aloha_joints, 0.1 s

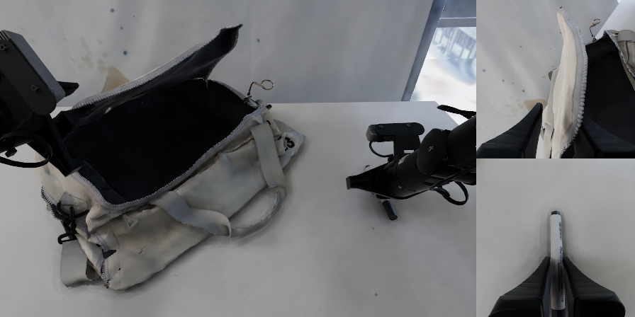R joints 3 116 -55 15 -2 -15, 445 -289 14, 58 0 -81, 3 -100 2, 12. L joints -8 79 -35 32 -30 21, 392 196 233, 91 -34 -25, -41 -56 -72, 29. Camera -2 -25 449, 78 1 -63, 0 -100 -1
[-0.140, 1.384, -0.607, 0.553, -0.518, 0.369, 0.29, 0.044, 2.029, -0.954, 0.258, -0.029, -0.261, 0.12]

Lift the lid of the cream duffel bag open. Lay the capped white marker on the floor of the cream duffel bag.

[-0.077, 1.387, -0.685, 0.706, -0.496, 0.078, 0.28, 0.046, 1.948, -0.983, 0.156, 0.093, -0.159, 0.00]
